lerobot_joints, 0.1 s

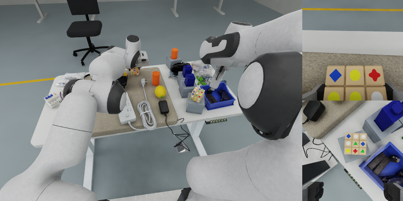R joints -13 -14 -6 -137 1 123 -25, 436 -394 232, 2 3 -100, 78 -62 0, 77. L joints -20 61 4 -53 7 132 17, 815 4 89, 35 3 -94, 9 -100 0, 56. Camera -119 -2 728, 69 -8 -72, -12 -99 0
{"right_j1.pos": -13.1, "right_j2.pos": -14.0, "right_j3.pos": -5.8, "right_j4.pos": -137.1, "right_j5.pos": 0.5, "right_j6.pos": 123.3, "right_j7.pos": -25.3, "right_grip.pos": 98, "left_j1.pos": -20.3, "left_j2.pos": 60.7, "left_j3.pos": 4.1, "left_j4.pos": -53.3, "left_j5.pos": 6.6, "left_j6.pos": 132.5, "left_j7.pos": 17.4, "left_grip.pos": 72}

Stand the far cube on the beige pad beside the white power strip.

{"right_j1.pos": -14.1, "right_j2.pos": -14.2, "right_j3.pos": -4.6, "right_j4.pos": -136.1, "right_j5.pos": -1.3, "right_j6.pos": 121.8, "right_j7.pos": -22.8, "right_grip.pos": 100, "left_j1.pos": -20.0, "left_j2.pos": 60.6, "left_j3.pos": 3.9, "left_j4.pos": -52.9, "left_j5.pos": 6.4, "left_j6.pos": 131.6, "left_j7.pos": 17.8, "left_grip.pos": 64}
